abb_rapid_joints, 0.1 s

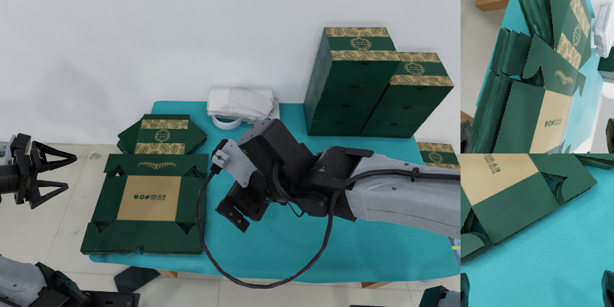R joints 55 89 55 -19 -5 -6, 221 24 121, 28 55 -79, 88 -47 0, 97. L joints 48 102 57 -61 53 24, 262 402 93, 48 -65 -58, 29 -51 81, 97. Camera -22 6 623, 55 5 -83, 5 -100 -3
T_ROB_R: MoveAbsJ [54.6,88.6,55.4,-19.0,-4.8,-6.0], vmax, fine, tool0;
T_ROB_R: g_MoveTo 97.4;
T_ROB_L: MoveAbsJ [48.3,101.7,57.2,-61.1,52.8,24.0], vmax, fine, tool0;
T_ROB_L: g_MoveTo 97.5;

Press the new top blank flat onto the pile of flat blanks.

Stop;
